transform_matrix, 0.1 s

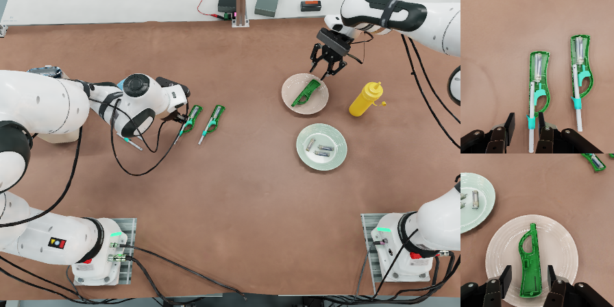R 604 -293 118, -35 37 -86, 71 70 1, 51. L 433 260 96, 20 -9 -97, -41 -91 0, 34. Camera -40 44 1050, 33 1 -95, -2 -100 -2
right matrix: -0.604 0.715 -0.352 0.604 0.614 0.699 0.366 -0.293 0.508 0.005 -0.861 0.118; gripper: 0.051
left matrix: 0.889 -0.411 0.202 0.433 -0.400 -0.911 -0.095 0.260 0.224 0.003 -0.975 0.096; gripper: 0.034

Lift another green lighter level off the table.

right matrix: -0.606 0.714 -0.352 0.604 0.613 0.701 0.366 -0.292 0.508 0.006 -0.861 0.118; gripper: 0.052
left matrix: 0.894 -0.389 0.221 0.413 -0.377 -0.921 -0.093 0.226 0.240 0.000 -0.971 0.095
